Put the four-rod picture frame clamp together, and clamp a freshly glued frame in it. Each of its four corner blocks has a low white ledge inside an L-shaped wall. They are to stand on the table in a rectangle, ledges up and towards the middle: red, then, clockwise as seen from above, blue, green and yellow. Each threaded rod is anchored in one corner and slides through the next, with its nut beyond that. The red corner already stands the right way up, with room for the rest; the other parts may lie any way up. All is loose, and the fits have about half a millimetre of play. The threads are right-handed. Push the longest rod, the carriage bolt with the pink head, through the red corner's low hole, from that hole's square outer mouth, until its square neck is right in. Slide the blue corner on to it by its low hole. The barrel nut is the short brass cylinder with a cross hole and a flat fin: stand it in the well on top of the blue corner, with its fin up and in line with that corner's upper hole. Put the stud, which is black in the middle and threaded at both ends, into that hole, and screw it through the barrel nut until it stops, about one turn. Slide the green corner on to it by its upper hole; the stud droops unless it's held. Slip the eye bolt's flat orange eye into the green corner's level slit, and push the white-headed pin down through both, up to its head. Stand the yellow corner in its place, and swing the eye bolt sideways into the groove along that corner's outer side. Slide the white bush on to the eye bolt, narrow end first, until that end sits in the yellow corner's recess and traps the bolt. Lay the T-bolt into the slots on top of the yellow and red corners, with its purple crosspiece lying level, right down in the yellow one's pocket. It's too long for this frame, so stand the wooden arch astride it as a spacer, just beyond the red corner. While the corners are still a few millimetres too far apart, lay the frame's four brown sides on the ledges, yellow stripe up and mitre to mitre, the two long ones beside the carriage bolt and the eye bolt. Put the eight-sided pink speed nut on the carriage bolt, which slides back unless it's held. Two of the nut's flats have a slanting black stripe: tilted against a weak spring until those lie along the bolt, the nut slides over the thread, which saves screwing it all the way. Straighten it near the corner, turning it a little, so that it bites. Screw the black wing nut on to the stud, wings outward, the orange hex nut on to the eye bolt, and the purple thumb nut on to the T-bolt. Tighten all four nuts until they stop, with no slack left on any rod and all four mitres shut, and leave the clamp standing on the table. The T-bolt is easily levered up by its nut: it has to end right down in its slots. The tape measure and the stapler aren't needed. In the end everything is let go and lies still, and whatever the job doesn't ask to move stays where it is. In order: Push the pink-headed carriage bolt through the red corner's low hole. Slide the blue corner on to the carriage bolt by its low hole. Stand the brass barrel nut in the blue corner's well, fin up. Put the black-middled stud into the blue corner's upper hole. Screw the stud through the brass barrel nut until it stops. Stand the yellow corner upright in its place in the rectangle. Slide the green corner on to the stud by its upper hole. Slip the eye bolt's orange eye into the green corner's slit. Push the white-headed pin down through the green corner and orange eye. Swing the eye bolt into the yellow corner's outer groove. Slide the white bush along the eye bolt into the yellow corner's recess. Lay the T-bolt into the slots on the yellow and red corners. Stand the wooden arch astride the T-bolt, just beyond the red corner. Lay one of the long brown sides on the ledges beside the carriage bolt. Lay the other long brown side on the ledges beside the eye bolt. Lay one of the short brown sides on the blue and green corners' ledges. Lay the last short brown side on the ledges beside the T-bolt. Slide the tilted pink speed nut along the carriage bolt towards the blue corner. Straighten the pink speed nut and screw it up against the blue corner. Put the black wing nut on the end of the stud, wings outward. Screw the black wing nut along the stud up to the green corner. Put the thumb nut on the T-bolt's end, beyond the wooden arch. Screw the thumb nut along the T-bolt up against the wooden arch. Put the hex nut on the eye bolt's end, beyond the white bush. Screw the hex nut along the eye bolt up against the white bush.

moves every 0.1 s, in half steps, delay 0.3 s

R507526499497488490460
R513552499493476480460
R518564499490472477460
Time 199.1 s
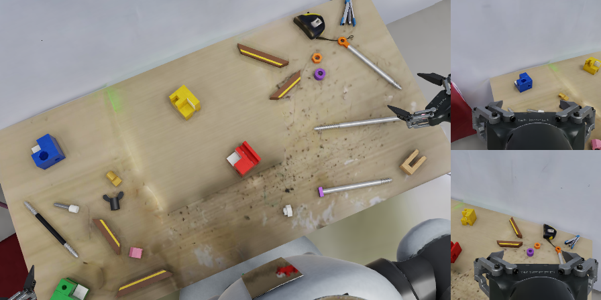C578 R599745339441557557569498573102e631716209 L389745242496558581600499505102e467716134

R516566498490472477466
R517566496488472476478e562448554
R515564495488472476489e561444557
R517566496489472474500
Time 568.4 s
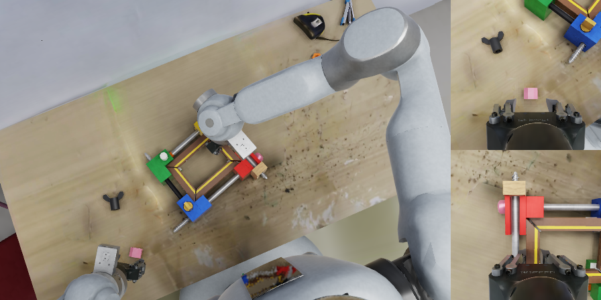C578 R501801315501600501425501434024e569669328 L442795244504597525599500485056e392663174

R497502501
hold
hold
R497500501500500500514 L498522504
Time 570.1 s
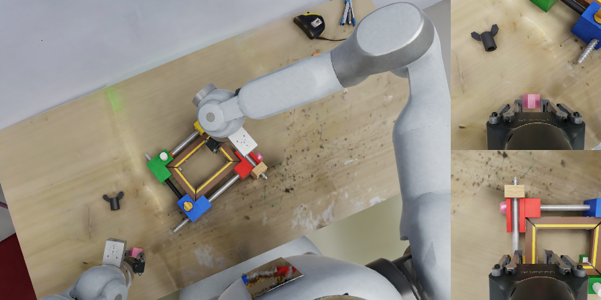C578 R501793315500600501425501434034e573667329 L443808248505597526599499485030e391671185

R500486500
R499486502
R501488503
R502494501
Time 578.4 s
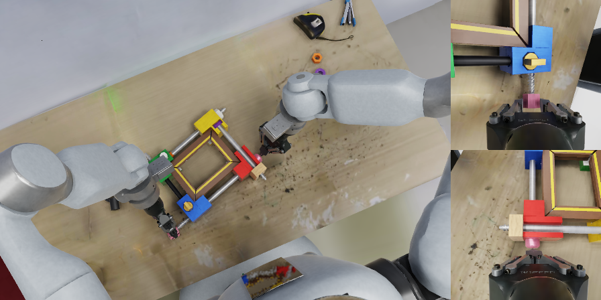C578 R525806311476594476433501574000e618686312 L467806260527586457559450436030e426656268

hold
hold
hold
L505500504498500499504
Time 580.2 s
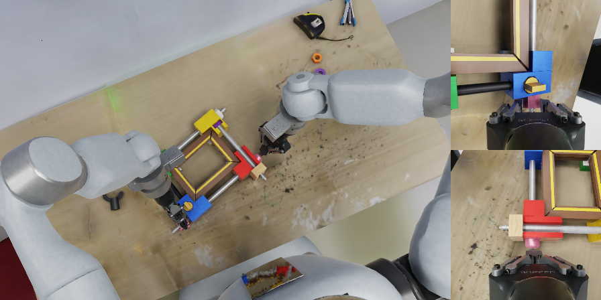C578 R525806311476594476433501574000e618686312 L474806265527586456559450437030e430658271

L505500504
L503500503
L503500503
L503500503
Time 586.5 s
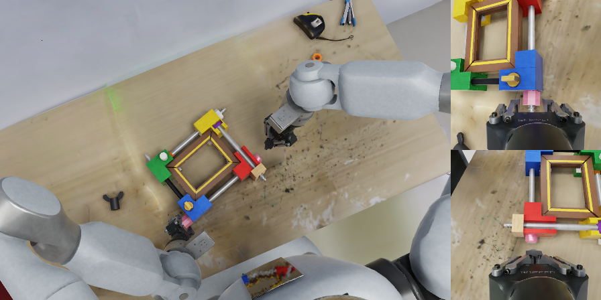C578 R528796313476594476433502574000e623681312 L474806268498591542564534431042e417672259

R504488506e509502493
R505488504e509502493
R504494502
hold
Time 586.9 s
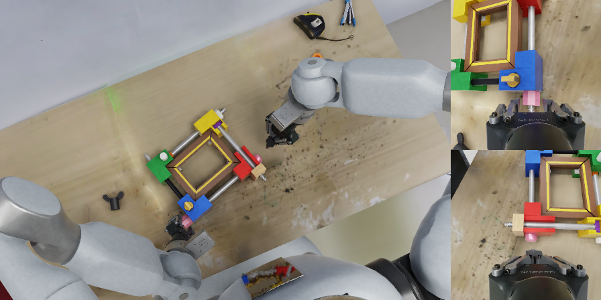C578 R529793314476594476433502574000e624680311 L474806268498591542564534431042e417672259

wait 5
R520488519510504502500 L495500502497502492500
R539478536517506505500 L491498507495502487500
R547472543519506506500 L481498509493502484500
R546472545517506507500 L489502506493502480500
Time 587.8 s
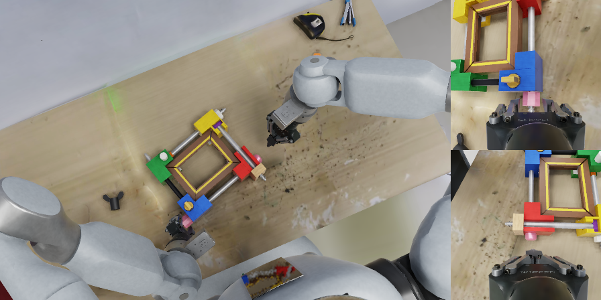C578 R529792314476594476433501574000e625680310 L475806268498591542564534431042e417672259

R546474547517506507500 L482502506494502482500
R532484533512504503500 L487502505497500490500
R529482529511504505500 L487502505496500490500
R537478541517504507500 L493502501494502482500
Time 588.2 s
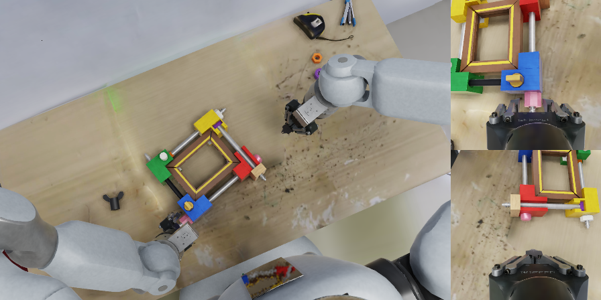C578 R539787324471595491437488577000e637673303 L475806269514592536566519427042e411663255

R550476551517508505500 L486504507494500482500e473486465
R532482533511504505500e526490468 L488504504496500490500e480494475
R529484534511504505500e524492469 L490502509497498486500
R534484533511504505500 L496502505495500481500
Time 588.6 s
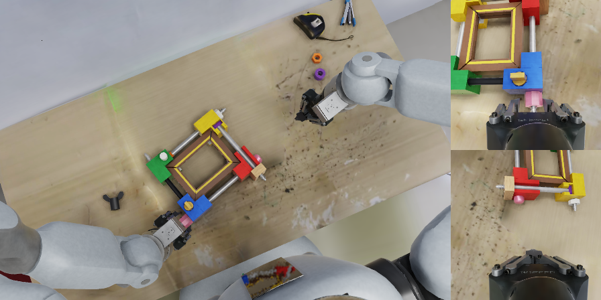C578 R546784331468595501440479577000e643669297 L475806269524591533567509426042e408659251

R536484534512504503500 L485506505493500484500
R521490522508502501500 L487504505497500492500
R507498505 L488504504495498485500
L493502501490496472500
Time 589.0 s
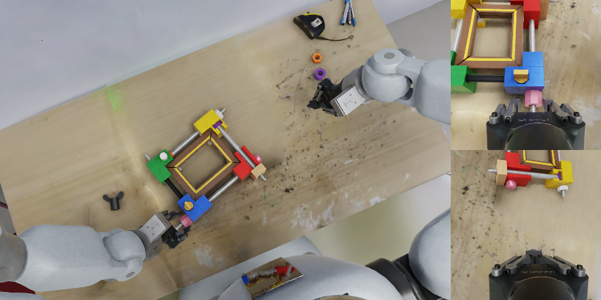C578 R554779340465593511444469577000e649666290 L475806269538588528567495426042e403658245

L483508504489494469500
L486508507491496470500e480532464
L486508507491494470500e484538465
L485506509491492470500
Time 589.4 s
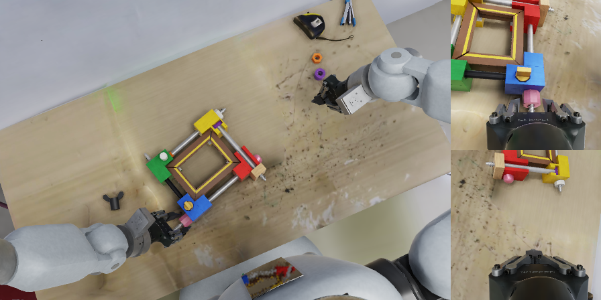C578 R556779341465593514444467576000e650665288 L475806268552582523565479427042e401660241

L486506507488492471500
L486506507488490471500
L489506506490490472500
L490506503488490471500
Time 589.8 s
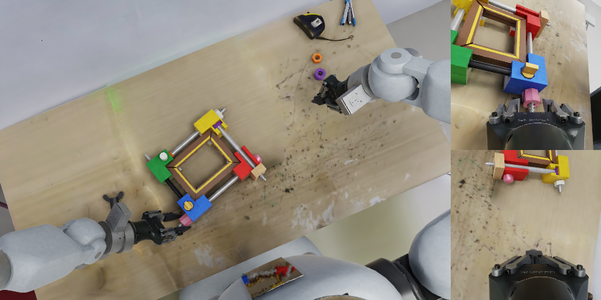C578 R556779341465593514444467576000e650665288 L476806268570568519560457432042e399668235

L497500503491492479500e502542479
L498498504495494487500e499528480
L500496504497496492500
L497502503
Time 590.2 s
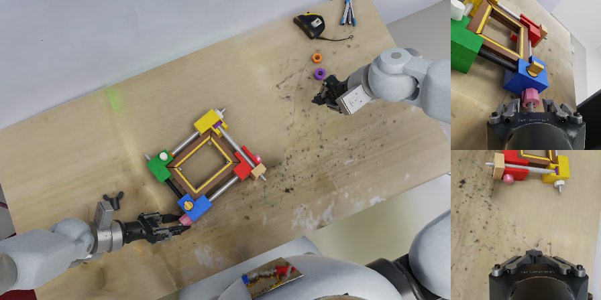C578 R556779341465593514444467576000e650665288 L476806267583553518552439440042e399677233

L497500503500498500481
L497500501500498500481
L497502501500500500487
L499502502500500500493
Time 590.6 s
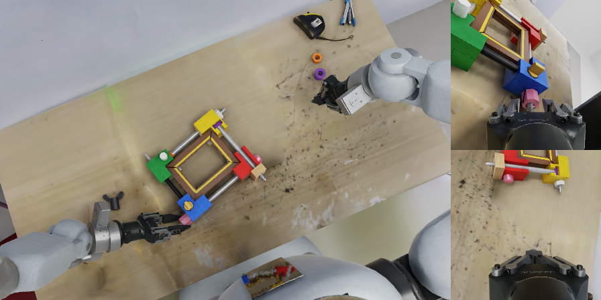C578 R556779341465593514444467576000e650665288 L476805268585549519550435442039e399680230

L499502502499500502493
L499500502499500502493
L505496498505500504490
L509494495511500509490
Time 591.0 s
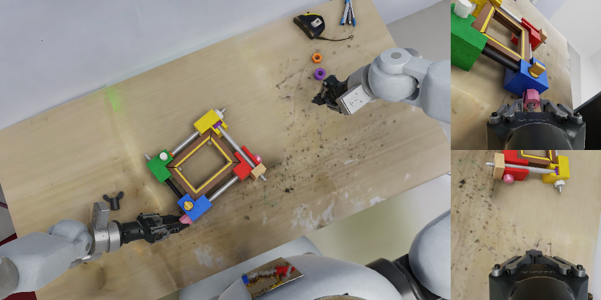C578 R556779341465593514444467576000e650665288 L476805268585549519550436442031e399680230

L509492495507500505490
L510494496511500509490
L508496497522500520490
L509494495524500521490
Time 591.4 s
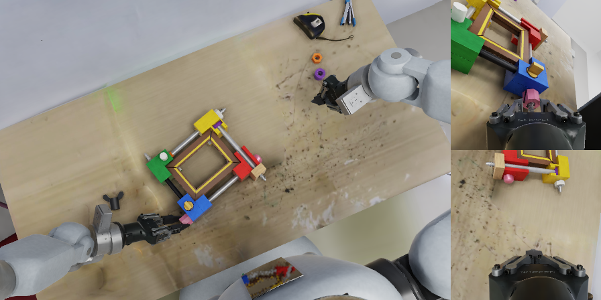C578 R556779341465593514444467576000e650665288 L476805268583552522553441440031e398678229

L509494495525500519490
L506496496524500521490e487492464
L507496494524500521490e484496459
L508498497525498519490
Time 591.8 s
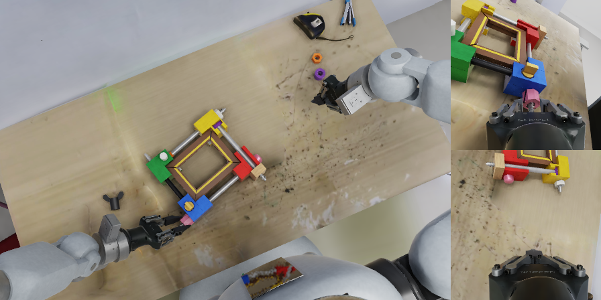C578 R556779341465593514444467576000e650665288 L476805268575559531560459431031e396674227

L508498497525500519490
L507500494524500521490
L507500494524500521490e495514474
L505500493522500520490e497520471
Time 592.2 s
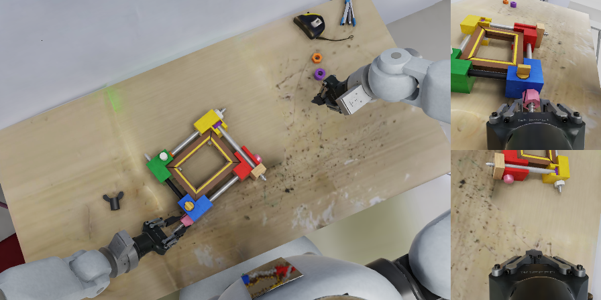C578 R556779341465593514444467576000e650665288 L476805268564563543565484426031e394673221

L504502495522498520490
L503502497524498521490
L502502496523500522490
L500502500518500518490
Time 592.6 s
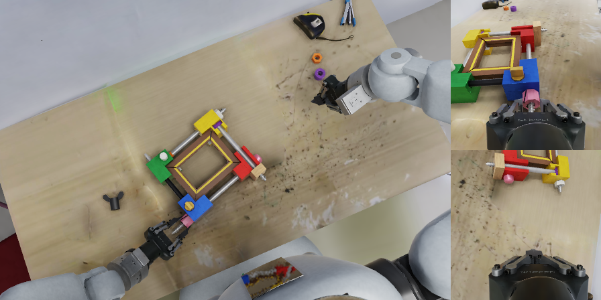C578 R556779341465593514444467576000e650665288 L476805268554564555566510425031e393676217

L497502503513500512490
L499502502507500505514e500510489
L499502502501500503513e499504491
L496502500499500502510
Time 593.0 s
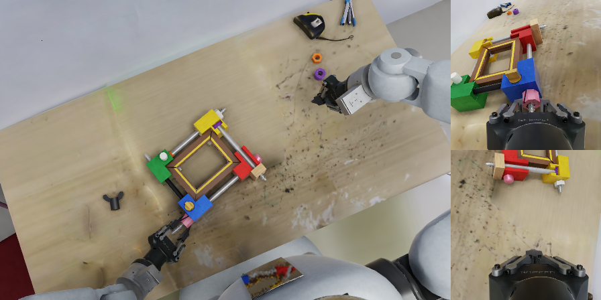C578 R556779341465593514444467576000e650665288 L476805269545561566563530429031e394680216

hold
hold
hold
hold
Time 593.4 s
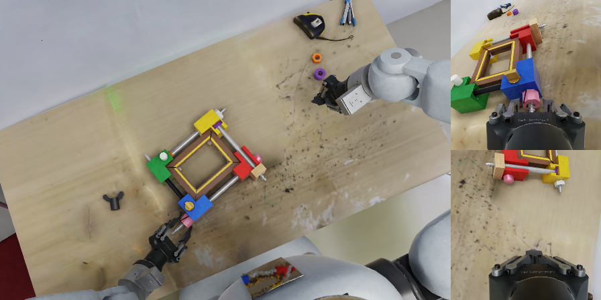C578 R556779341465593514444467576000e650665288 L476805269544561566562533429043e394681215

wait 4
L502502496505500504500
L502502494511500509500
L505504493516500513500
L503504497521500517500
L503502499522502520500
L502502501524502521500
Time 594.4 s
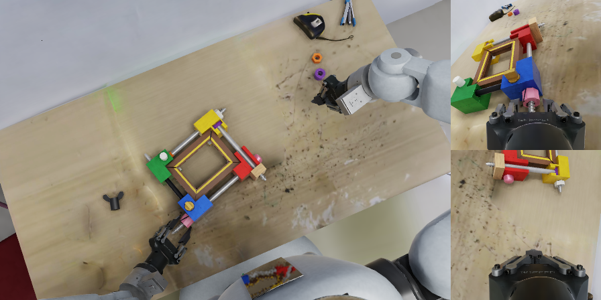C578 R556779341465593514444467576000e650665288 L475805268540559570561540432043e395684215

L500498504519500517500e512534487
L503498503513500512500e506522485
L498494506507498505500
hold
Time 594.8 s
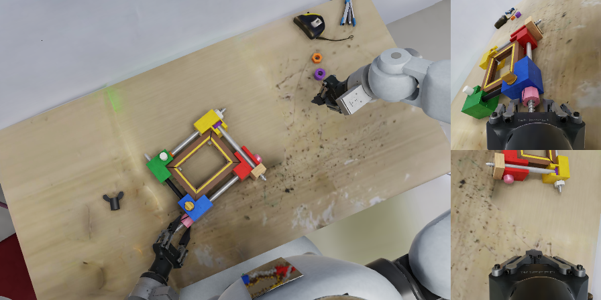C578 R556779341465593514444467576000e650665288 L475805268533552578554558439043e398691215

L503498503502500501478
L503498503500500500478
L504498502501500498485
L504498502501500498489
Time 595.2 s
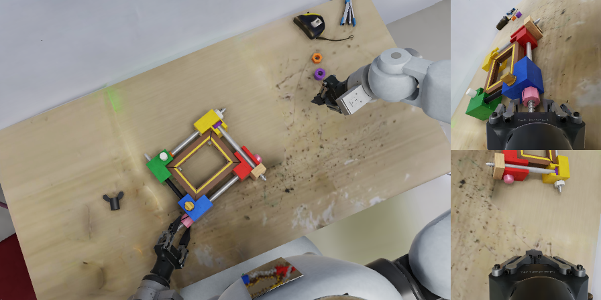C578 R556779341465593514444467576000e650665288 L475805268531550581551563442043e399693213

L504498502502502501489
L504498502502502501489
L502496505496502494490
L500494506490502487490
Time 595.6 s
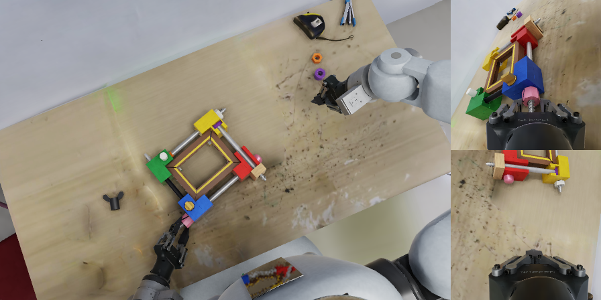C578 R556779341465593514444467576000e650665288 L475805268530550581551563442032e399693213

L499494508482502480490
L496494509478502474490
L496494509476502473490
L494496508478500474490
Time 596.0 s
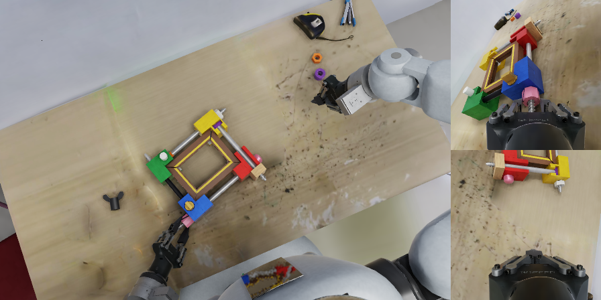C578 R556779341465593514444467576000e650665288 L475805268535553577555556437032e397690213

L494498508478500474490e489474485
L495500507478502474490e491480485
L494500508478500474490
L493500508478500474490
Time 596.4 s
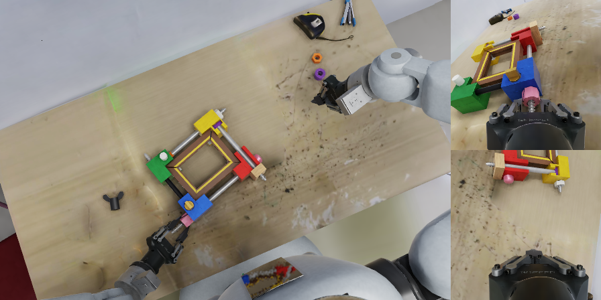C578 R556779341465593514444467576000e650665288 L475805268548558566563530428032e394682212

L493500506478500474490
L494502508478500476490
L494504508478500476490e501510492
L493504508478500474490e502518486
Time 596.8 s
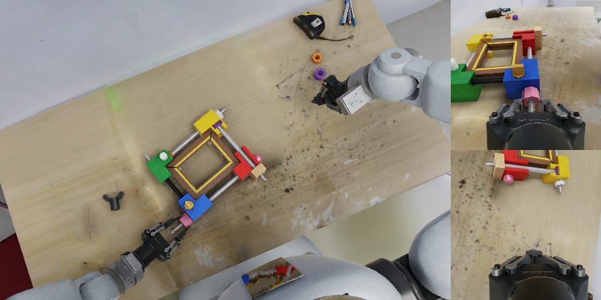C578 R556779341465593514444467576000e650665288 L475805268559557557566506425032e393679211

L491504507478498474490
L493504508478498476490
L492504510478498476490
L492506510478498476490e512536496
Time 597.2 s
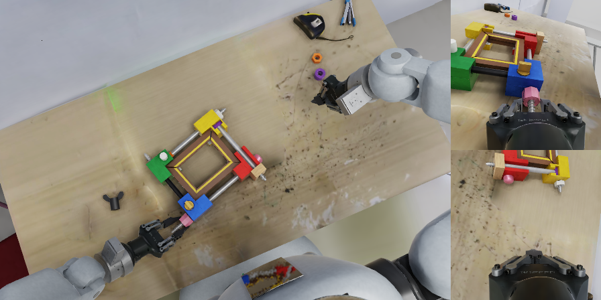C578 R556779341465593514444467576000e650665288 L475806268572552545564475427032e394681211

L494506508478496476490e514540493
L494504508476494475490
L498500506482498482490
L502496505488498487490
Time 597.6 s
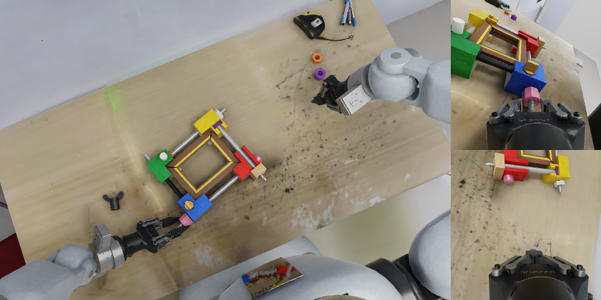C578 R556779341465593514444467576000e650665288 L476806267582544537556450434032e396686213

L502498505494498493514
L502498505499500497511
L503498503500500500508
L503500503
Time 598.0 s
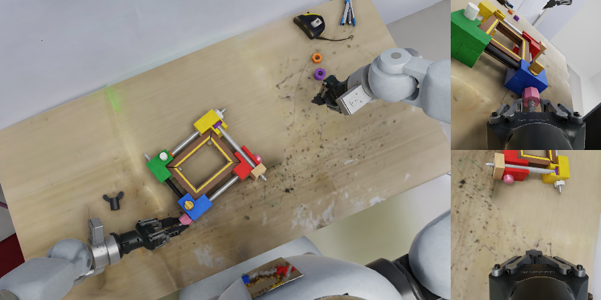C578 R556779341465593514444467576000e650665288 L476805267586538533550435443032e398690214

hold
hold
hold
hold
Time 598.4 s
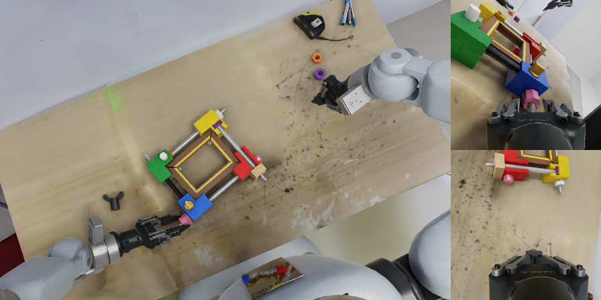C578 R556779341465593514444467576000e650665288 L476805268586537533550435443042e398690214

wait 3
L506496500507500505500
L512492498511502511500
L511490494517502518500
L509492495522502524500
L507492492524502525500
L509492495525502523500e487482462
L507494494522502524500e491488459
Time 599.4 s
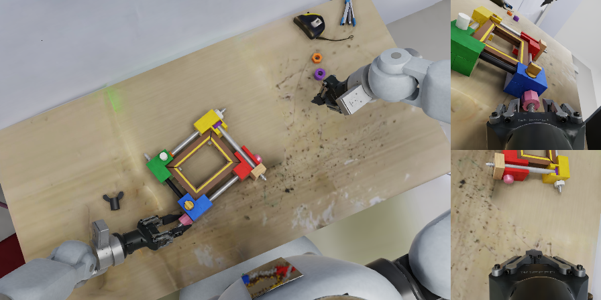C578 R556779341465593514444467576000e650665288 L476805269583543536555445438042e396687213

L505496498522500524500
L507494499524500525500
L506496496524502525500
L505498493522502524500
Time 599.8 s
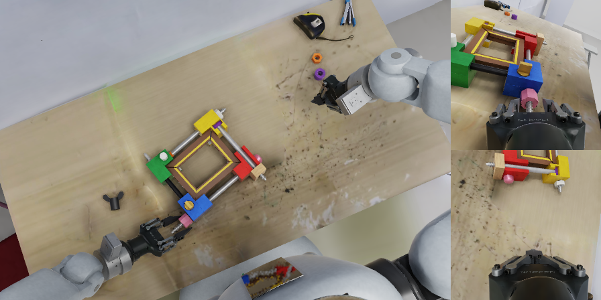C578 R556779341465593514444467576000e650665288 L476805268572553544564473428042e393682206

L505500493522500524500e500506468
L504502491522498526500e503512467
L502500494524498525500
L504498495524498525500
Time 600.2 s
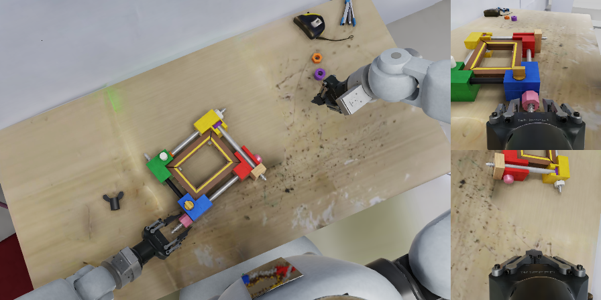C578 R556779341465593514444467576000e650665288 L476805268562557554565501424042e393681202

L500504494522498526500
L507504492522500524500
L505504493524498525500
L503504493522498526500
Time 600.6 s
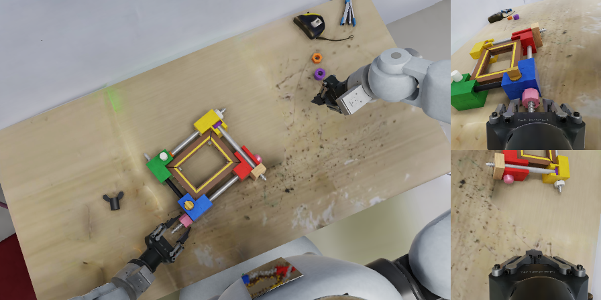C578 R556779341465593514444467576000e650665288 L475805268548558566563529428042e393684198

L502504494522498526500e515538489
L501500498518498520500e513532488
L496502500512498513500
L496500505508500507500
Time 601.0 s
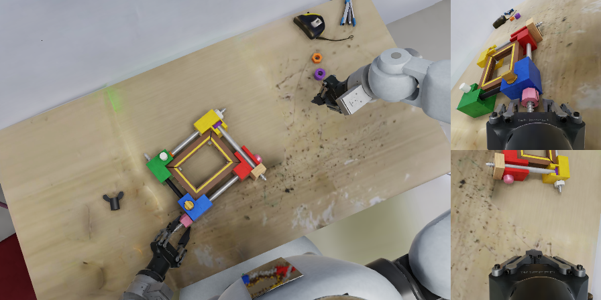C578 R556779341465593514444467576000e650665288 L475805268536553577556554437042e396690198

hold
L500502500500500500479
L501502498500500500479
L501502498500500500485
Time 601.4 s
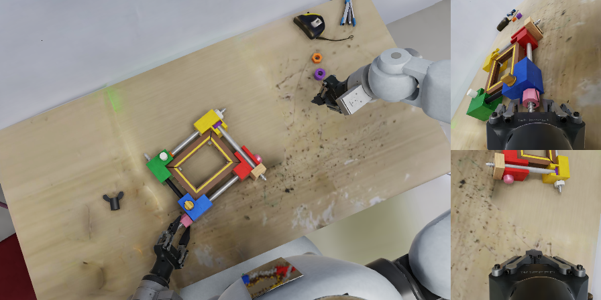C578 R556779341465593514444467576000e650665288 L475805268531549581551563442042e397694197

L500502500500500500491
L500502500498500499491
L500502500498500499491
L497500501493500495490
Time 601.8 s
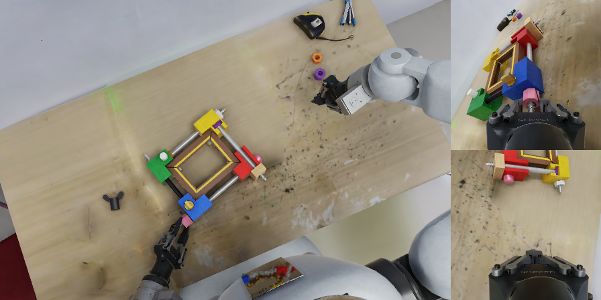C578 R556779341465593514444467576000e650665288 L475805268531549581551563442030e397694197

L497496503489500489490
L494498504482502480490
L494498504476502475490
L491500505476502475490
L492500503476500473490
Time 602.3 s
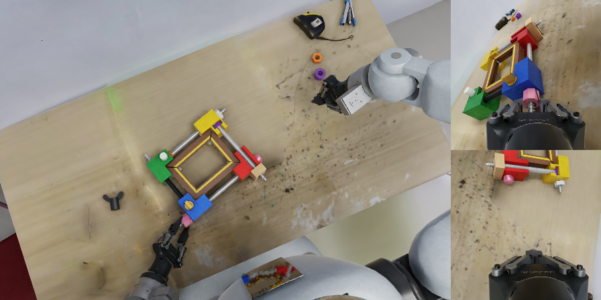C578 R556779341465593514444467576000e650665288 L475805269535552578555556438030e396691196

L490502503476500475490e493480486
L490502503476502475490e494484489
L490502504476500473490
L488504504478500476490
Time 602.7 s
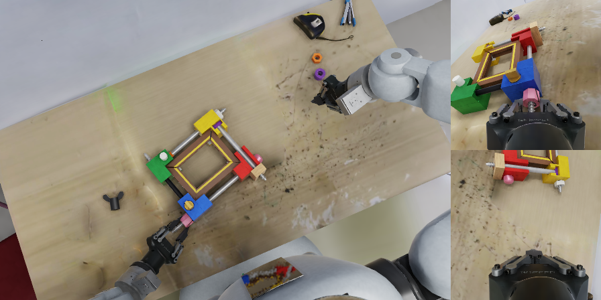C578 R556779341465593514444467576000e650665288 L475805269548557567563531429030e394685196

L488506502478500476490
L490506503476500475490
L488508502476500475490
L488508502476498475490
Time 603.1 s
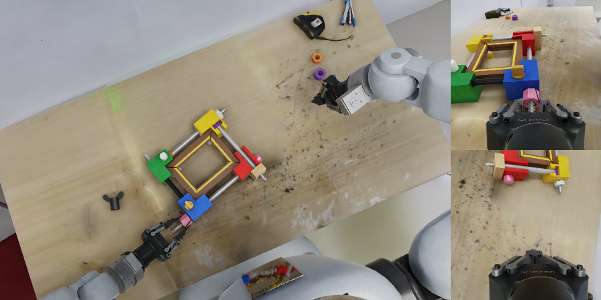C578 R556779341465593514444467576000e650665288 L475805268560557555566503425030e393683196

L488510502475498477490e507520509
L488510502475500477490e509524510
L488510502476498475490
L487510501476496475490
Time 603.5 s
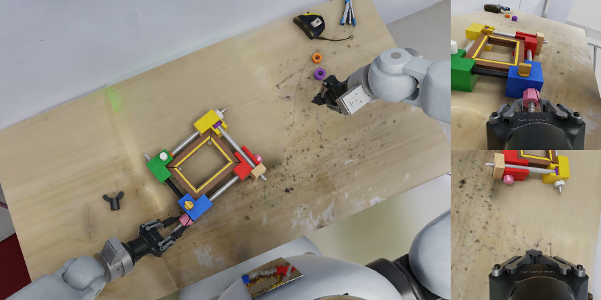C578 R556779341465593514444467576000e650665288 L475805268572553545564475427030e394684200

L489510500475496477490
L491510501475498477490
L496506500479498483490
L500502500486498488490
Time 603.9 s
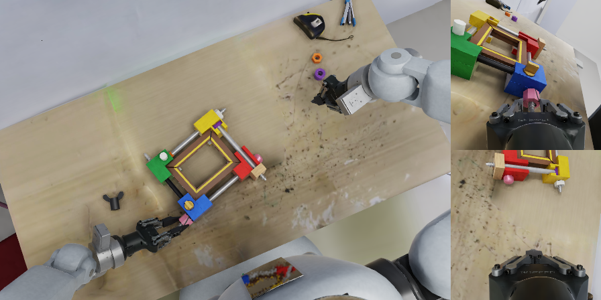C578 R556779341465593514444467576000e650665288 L476805268582544537556450434030e396690203

L501500498492498494514
L500502500498500499514
L500500500500500500511
Le501504492
